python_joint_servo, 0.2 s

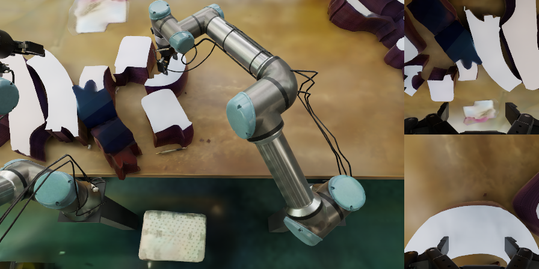R joints 128 -36 43 -97 -91 -27, 580 142 121, 1 0 -100, -91 42 -1, 87. L joints 71 -127 111 -103 -81 -15, 371 527 448, 51 -1 -86, 2 100 0, 88. Camera -194 -20 1095, 41 2 -91, 1 -100 -1
right.servo_j([2.232, -0.633, 0.747, -1.688, -1.581, -0.478])
right.gripper.move(0.087)
left.servo_j([1.242, -2.225, 1.939, -1.794, -1.416, -0.261])
left.gripper.move(0.088)

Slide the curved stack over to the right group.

right.servo_j([2.228, -0.632, 0.761, -1.706, -1.578, -0.478])
